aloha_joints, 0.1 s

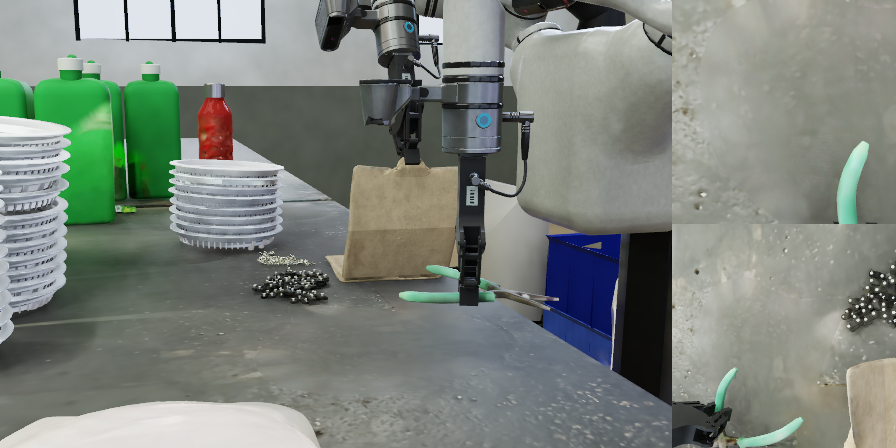R joints 84 74 -123 -93 -78 -75 263, 289 54 169, 3 44 -90, -5 -90 -44, 9. L joints -44 -68 107 98 100 105 -206, 301 269 58, -1 0 -100, -34 -94 1, 16. Camera 590 927 253, -23 -96 -18, -97 23 0
[-0.770, -1.189, 1.875, 1.718, 1.749, 1.830, -3.603, 0.26, 1.471, 1.295, -2.145, -1.631, -1.368, -1.309, 4.591, 0.15]

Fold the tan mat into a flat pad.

[-0.770, -1.189, 1.875, 1.718, 1.749, 1.830, -3.603, 0.00, 1.459, 1.279, -2.143, -1.639, -1.357, -1.324, 4.582, 0.00]
